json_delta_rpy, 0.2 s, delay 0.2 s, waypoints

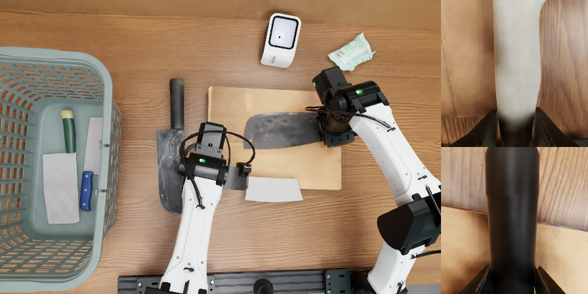R 406 -170 67, -13 -29 -95, -97 -16 18, 31. L 289 159 73, -7 -15 -99, -100 6 6, 25. Camera 296 205 851, 9 -9 -99, -1 -100 9

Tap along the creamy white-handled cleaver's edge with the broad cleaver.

{"right": {"position": {"x": -4.0, "y": 2.0, "z": -4.0}, "rotation": {"roll": 0.4, "pitch": 0.3, "yaw": -0.3}, "grip": 0.43}, "left": {"position": {"x": -0.3, "y": 0.4, "z": -0.4}, "rotation": {"roll": 0.0, "pitch": 0.4, "yaw": 0.2}, "grip": 0.00}}
